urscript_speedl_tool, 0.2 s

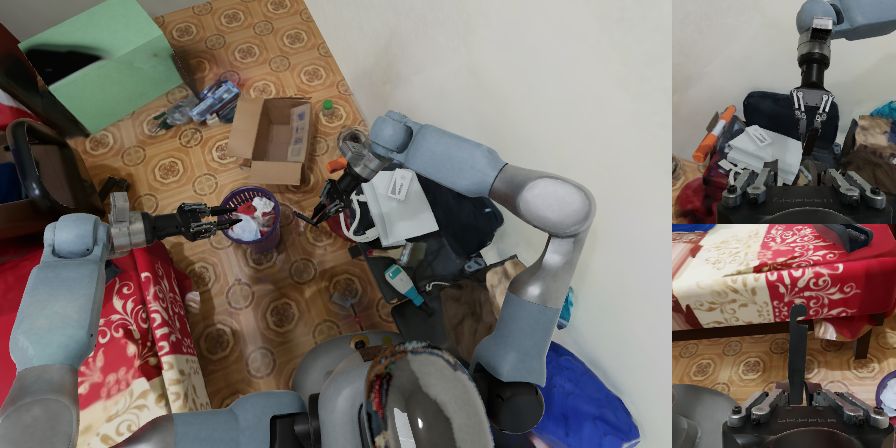R -56 855 323, -60 67 -44, -44 17 88, 17. L -233 753 298, 83 45 34, 48 -25 -84, 33. Camera 1230, 0 94 34, 100 0 0

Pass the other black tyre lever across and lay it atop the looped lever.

speedl(in_tool([0.117, 0.004, 0.011, 0.02, 0.26, 0.14]), a=5) # right
rq_move(229) # right
speedl(in_tool([0.056, 0.046, 0.048, -0.12, 0.32, 0.05]), a=5) # left
rq_move(173) # left
